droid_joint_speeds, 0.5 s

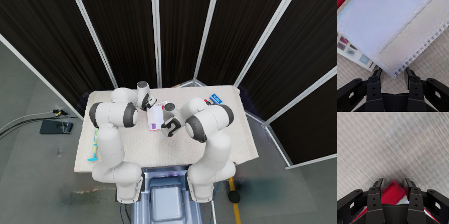R joints 11 18 15 -146 -16 162 122, 392 -34 21, 0 0 -100, -81 59 0, 36. L joints -4 27 -6 -123 6 150 67, 560 150 41, 0 0 -100, -80 59 0, 36. Camera -134 -10 1260, 47 -1 -88, -1 -100 1

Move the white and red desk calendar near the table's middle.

[-0.05, -0.14, 0.08, -0.02, 0.13, -0.11, -0.09, 0.57, 0.01, -0.11, -0.02, -0.02, -0.02, -0.09, 0.01, 0.58]
